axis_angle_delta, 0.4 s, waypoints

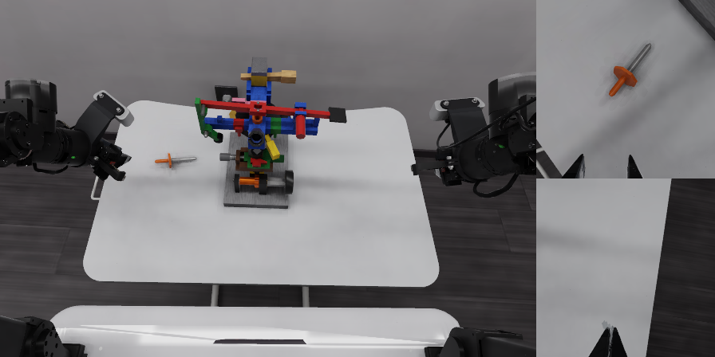R 304 -311 190, 38 4 -93, 14 -99 1, 0. L 360 268 131, 45 -34 -83, -63 -78 -2, 27. Camera 0 -1 700, 48 -2 -88, 1 -100 3

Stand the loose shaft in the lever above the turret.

right position: 0.1 0.3 0.0; rotation: 0.71 -0.53 0.47 0.9; gripper: 0.0
left position: 3.9 -2.7 -4.6; rotation: 0.38 0.28 -0.88 30.3; gripper: 2.8
